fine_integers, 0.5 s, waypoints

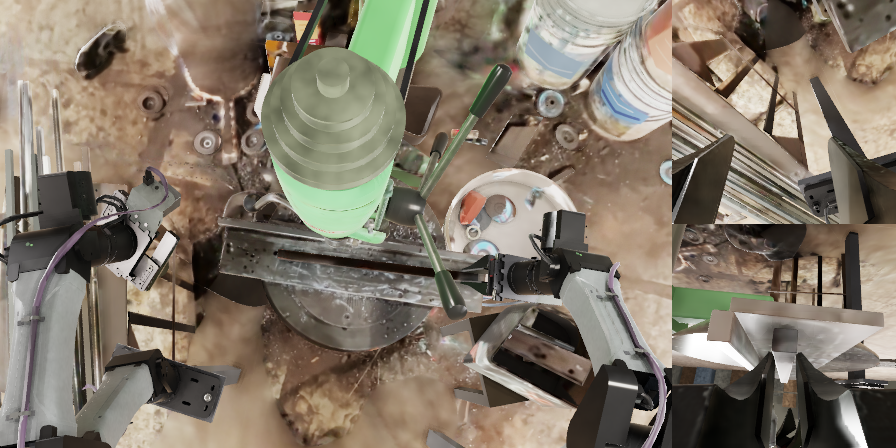R 337 -169 34, 0 40 -92, -98 -17 -8, 17. L 199 376 133, 38 -16 -91, -38 -92 0, 75. Camera 119 24 965, 25 8 -96, 29 -96 0
33691,-16911,3362,-21495,17894,3710,1712,19912,37557,13315,29306,-5822,6356,7512

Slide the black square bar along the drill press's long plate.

33619,-23766,3019,-22126,18127,3548,0,19928,37550,13317,29290,-5841,6372,7602
